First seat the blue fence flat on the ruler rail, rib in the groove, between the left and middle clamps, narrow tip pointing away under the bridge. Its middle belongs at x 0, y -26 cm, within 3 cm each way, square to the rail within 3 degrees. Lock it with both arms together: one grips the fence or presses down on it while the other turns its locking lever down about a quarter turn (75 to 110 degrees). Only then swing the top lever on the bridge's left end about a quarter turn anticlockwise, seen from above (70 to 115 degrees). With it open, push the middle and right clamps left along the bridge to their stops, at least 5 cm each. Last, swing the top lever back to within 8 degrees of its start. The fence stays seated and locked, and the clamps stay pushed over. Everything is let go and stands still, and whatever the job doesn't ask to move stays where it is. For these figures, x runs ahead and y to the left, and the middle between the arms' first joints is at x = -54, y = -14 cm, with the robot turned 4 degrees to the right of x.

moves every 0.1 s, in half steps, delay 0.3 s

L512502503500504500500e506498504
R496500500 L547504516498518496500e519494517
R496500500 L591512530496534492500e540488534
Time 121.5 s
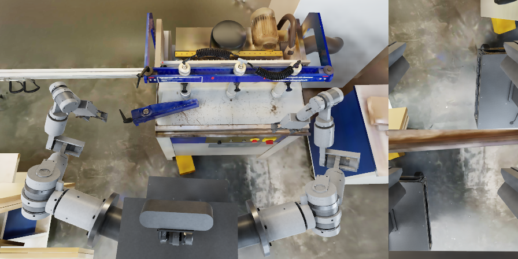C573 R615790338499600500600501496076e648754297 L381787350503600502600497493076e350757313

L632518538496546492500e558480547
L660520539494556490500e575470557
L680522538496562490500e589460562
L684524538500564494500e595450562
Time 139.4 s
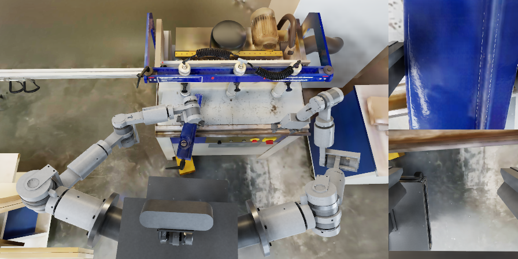C573 R615790338499600500600501496075e648754297 L499820356500600503598500481074e429730327

L503494518
L505490522
L503490522
L503494512
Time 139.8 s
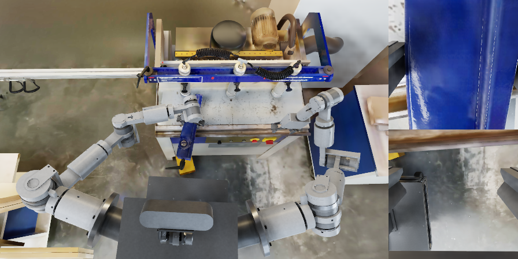C573 R615790338499600500600501496075e648754297 L499820357501600503598500481074e429730327

L502488506e502478510
L502482508e501472512
L500478508
L502476504
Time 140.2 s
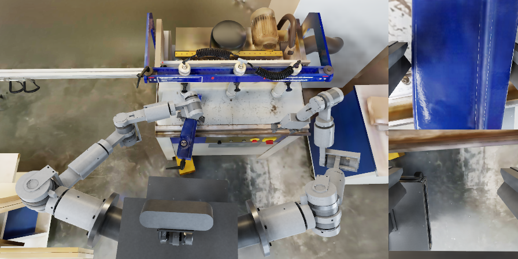C573 R615790338499600500600501496075e648754297 L499818361500600503598500481074e431727327

L500476504
L500476504
L500476502
L500476502e497474512
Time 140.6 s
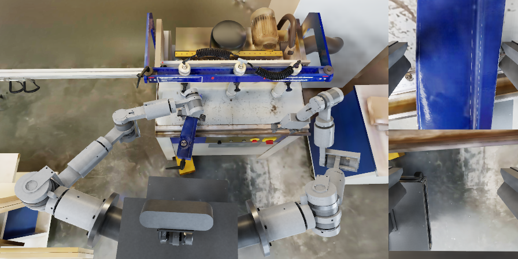C573 R615790338499600500600501496075e648754297 L500814362501600503598500481074e431723328

L500486502e498480510
L500496502
hold
hold
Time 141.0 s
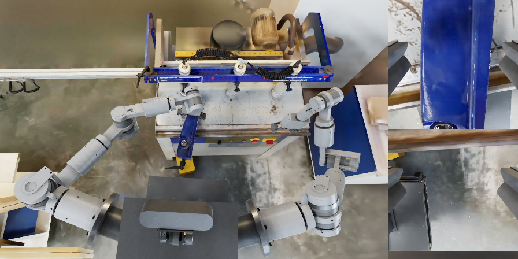C573 R615790338499600500600501496075e648754297 L500809362501600503598500481074e431719330

L498500494500502500500e496502502
L491498476494510500500e484508507
L480496457488520499500e472516511
L469490443486526497500e455524516
L459484436484532497500e445528516
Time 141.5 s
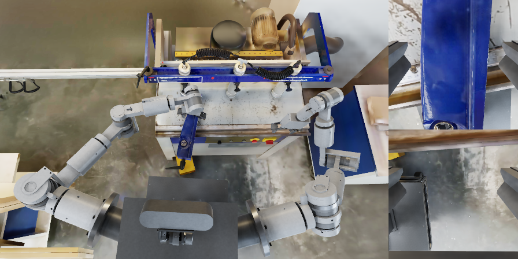C573 R615790338499600500600501496075e648754297 L500808361501600502598500479074e429719331

L449474432484536495500e437530517
L437466435488540493500e427534515
L427460443492542490500e420536512
L420456454494540490500e420534508
